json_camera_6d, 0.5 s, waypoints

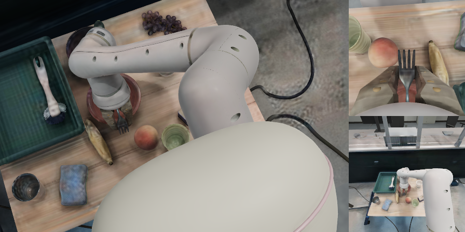R -149 20 1227, 13 64 75, -95 30 -9, 26. Camera 1277, 0 -29 -96
{"arm": {"position": [-0.149, 0.020, 1.227], "rotation": [0.283, 0.704, -0.651, -0.950, 0.298, -0.091], "gripper": 0.026}}

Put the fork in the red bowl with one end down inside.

{"arm": {"position": [-0.149, 0.021, 1.229], "rotation": [0.276, 0.705, -0.653, -0.952, 0.292, -0.087], "gripper": 0.050}}
